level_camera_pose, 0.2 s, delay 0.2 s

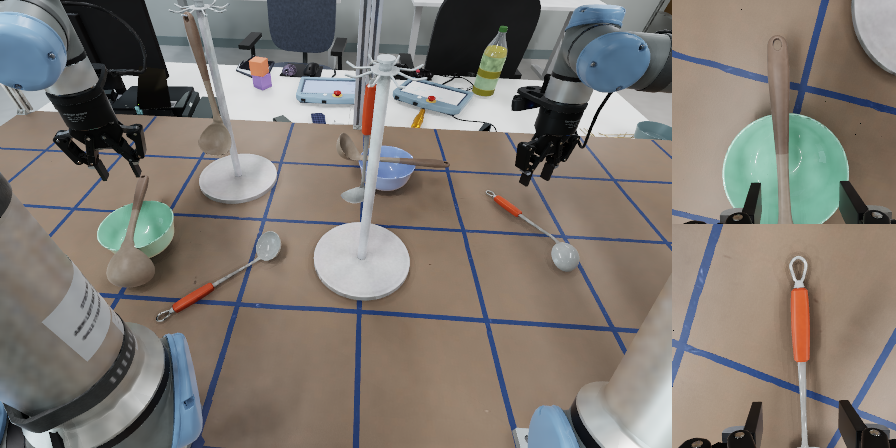R 451 465 606, 5 99 -12, 94 0 34, 53. L -413 412 538, -1 100 3, 98 0 20, 54. Camera 598, 1 71 70, 100 -2 0
R613616402505599488594500534053 L397603385499600503598500520054

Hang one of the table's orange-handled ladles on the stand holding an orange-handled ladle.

R615621402505599487593500537052 L393606384499600503598500522052
